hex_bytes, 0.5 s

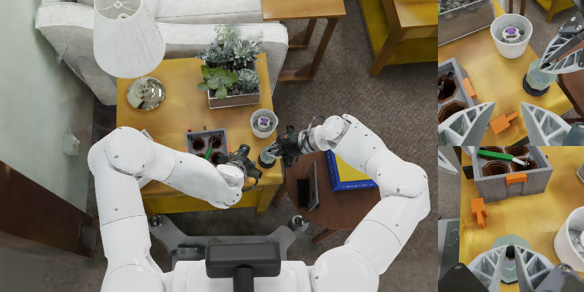R 165 1333 479, -63 77 8, 12 0 99, 13. L 68 1279 431, 23 81 54, 92 0 -39, 30. Camera 1423, -1 94 35, 100 1 0

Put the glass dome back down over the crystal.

7DC7F8833800800800F8D800800800800800800B99
